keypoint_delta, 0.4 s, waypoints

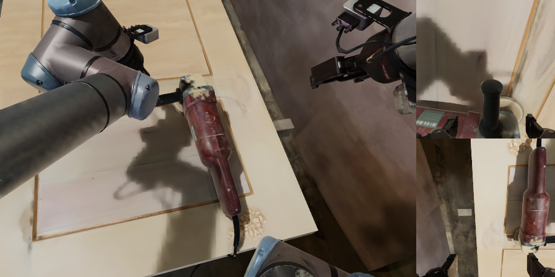R 282 379 379, -11 89 44, -97 0 -24, 88. L -72 599 504, 39 91 16, -39 1 92, 88. Camera 753, 10 85 52, 99 -12 0

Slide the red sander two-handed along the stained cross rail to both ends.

R392659440495505495498505483 L500500500
